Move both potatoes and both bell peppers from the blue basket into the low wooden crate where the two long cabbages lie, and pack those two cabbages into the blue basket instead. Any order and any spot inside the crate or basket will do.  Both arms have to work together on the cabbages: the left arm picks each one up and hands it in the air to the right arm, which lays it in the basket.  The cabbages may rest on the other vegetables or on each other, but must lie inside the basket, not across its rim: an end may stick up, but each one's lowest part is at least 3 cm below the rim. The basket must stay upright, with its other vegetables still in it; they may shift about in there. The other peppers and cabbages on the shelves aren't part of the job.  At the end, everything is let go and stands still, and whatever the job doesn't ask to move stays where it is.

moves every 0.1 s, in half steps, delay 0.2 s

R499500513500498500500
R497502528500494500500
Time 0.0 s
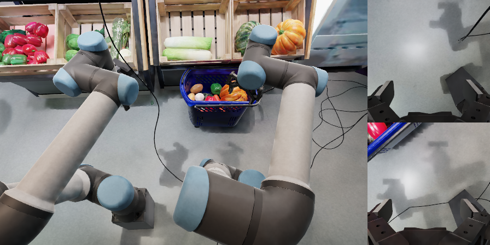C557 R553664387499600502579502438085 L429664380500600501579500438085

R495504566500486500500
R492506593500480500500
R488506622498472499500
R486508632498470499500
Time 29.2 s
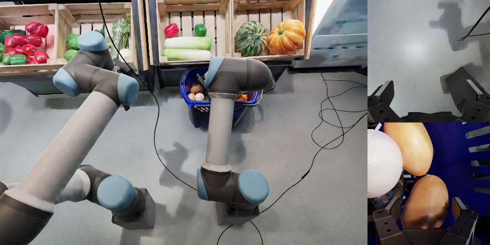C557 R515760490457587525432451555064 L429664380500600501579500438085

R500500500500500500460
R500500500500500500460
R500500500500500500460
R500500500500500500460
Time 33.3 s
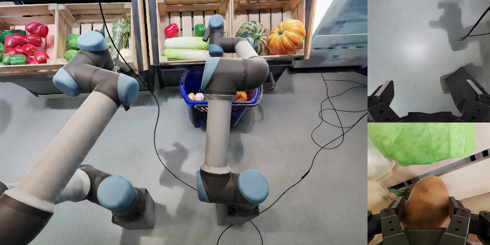C557 R552710529522587543540451578053 L429664380500600501579500438085

R502502501500500500505
hold
hold
hold
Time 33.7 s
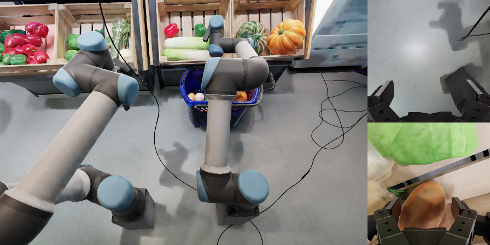C557 R552710529522587543540451577064 L429664380500600501579500438085

hold
R496490495
R493478489
R486446473
R481420460
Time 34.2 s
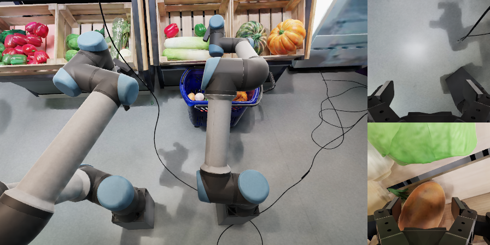C557 R552709528522587543540451577064 L429664380500600501579500438085

R472394441
R465386433499498502500
R458396414496496507500
R457410402493494512500
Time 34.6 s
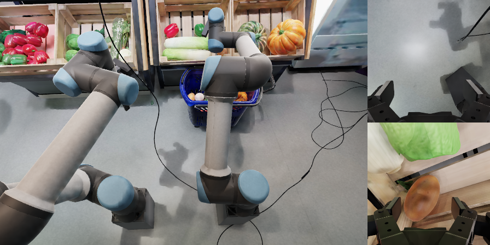C557 R547690518521588543540452578064 L429664380500600501579500438085

R453442388488492518521
R453462382485492521521
R453492380484490523520
R457504381482490526507
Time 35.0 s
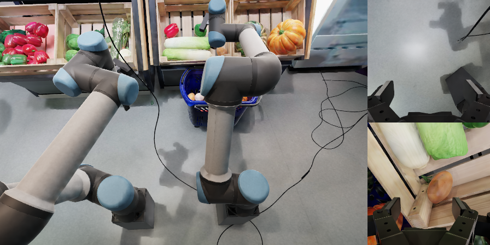C557 R539681498509593537541463583081 L429664380500600501579500438085

R456522394481488528500
R455530402479488531500
R450552431480486532500
R449568452478486533500
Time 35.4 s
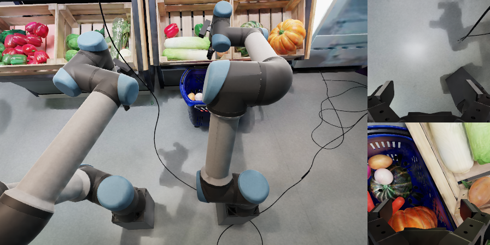C557 R531685481492596526540479589085 L429664380500600501579500438085

R452590476480486532500
R455602485479486531500
R461618492484490523500
R467628492486492518500
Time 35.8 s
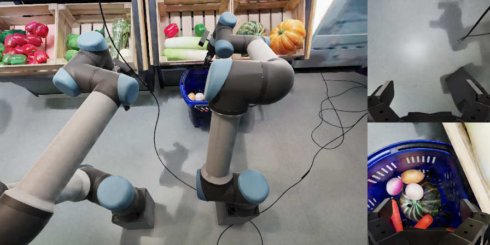C557 R522699475470595513534498594085 L429664380500600501579500438085

R476636494492496510500
R478638496494496508500
R478636496495498505500
R475636492495498505500
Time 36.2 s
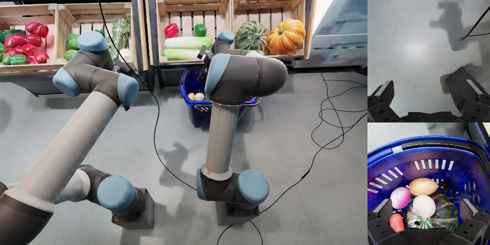C557 R517726475461592505530507595085 L429664380500600501579500438085

R471618491
R467604492497498503500
R472570495
R478550494
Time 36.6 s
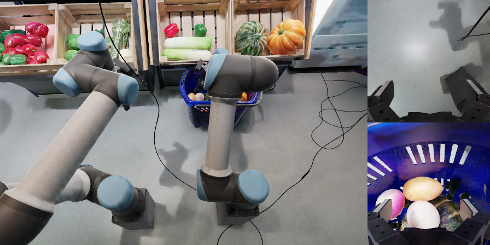C557 R513745475459591504529509595085 L429664380500600501579500438085

R489520497
R493510496
R497502497
R497502497
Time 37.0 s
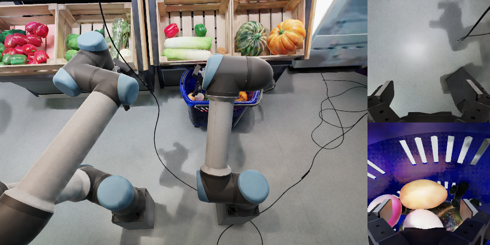C557 R510751474459591503529510595085 L429664380500600501579500438085

R497502497
R497500497
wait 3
R497508497
R495514497
R493520498
R491518498
R491520498
R491520498498500499500
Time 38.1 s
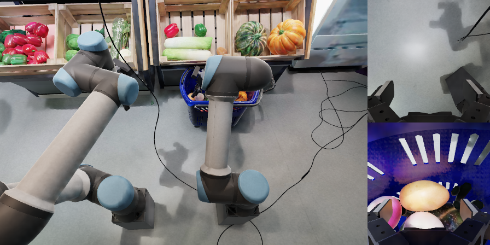C557 R509754474459591503529510595085 L429664380500600501579500438085

R491520498
R491520498496500499500
R492520500
R492520500
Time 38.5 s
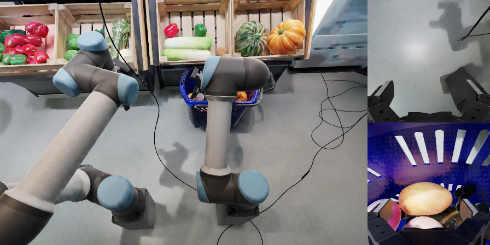C557 R508757474459591502529511595085 L429664380500600501579500438085

R492518500498500501500
R492518500496500501500
R492520500
R492520500496500499500
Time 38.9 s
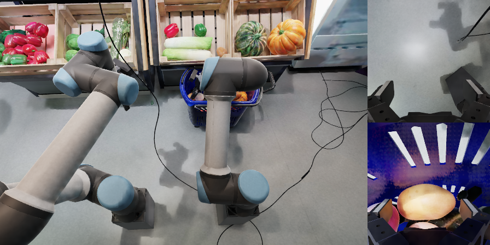C557 R506761474459591500529513595085 L429664380500600501579500438085

R492520500
R492518500
R494512502
R499504502
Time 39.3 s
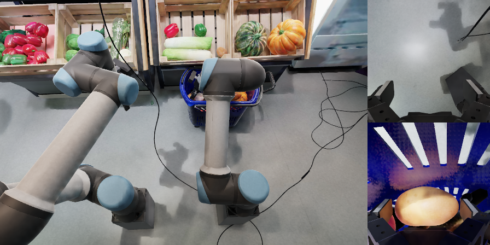C557 R505765473459591498529515595085 L429664380500600501579500438085

R501500502
hold
hold
R500500500500500500460
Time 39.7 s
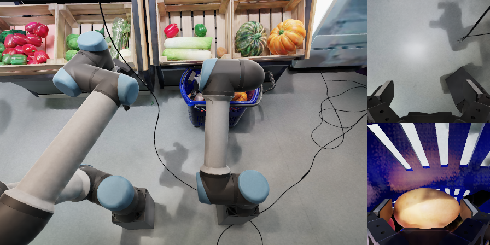C557 R504765474459591498529515595085 L429664380500600501579500438085

R501500502500500500460
R501500502500500500460
R500500500500500500460
R500500500500500500460
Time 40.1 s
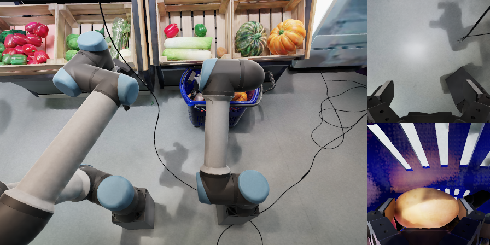C557 R504765474459591498529515595076 L429664380500600501579500438085

R500500500500500500460
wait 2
R500486500
R500472500
R500446500
